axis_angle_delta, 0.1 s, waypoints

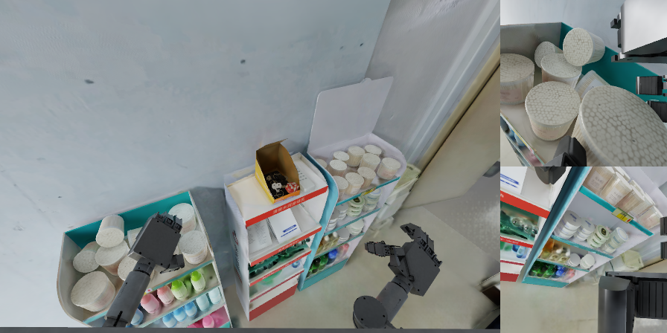R 422 -455 109, 72 16 -67, -17 98 5, 124, tips -60 -28 152, -102 -169 146, -78 -190 142, -6 -90 64. L 394 289 154, 8 49 -87, 95 22 21, 78, tips -57 70 137, -82 170 130, -49 175 130, -11 105 32. Base. Camera 55 0 778, 75 0 -66, 0 -100 0

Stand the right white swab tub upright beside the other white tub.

right position: 0.0 0.0 0.0; gripper: 12.4; thumb: 0.0 0.0 0.0; index: -0.1 -0.1 0.0; middle: 0.0 0.0 0.0
left position: 0.0 0.1 -3.1; rotation: 0.90 -0.42 0.12 1.0; gripper: 6.2; thumb: 0.0 0.0 0.0; index: 0.0 0.0 0.0; middle: 0.0 0.0 0.0; ring: 0.0 0.0 0.0
base: -0.1 0.0 0.0
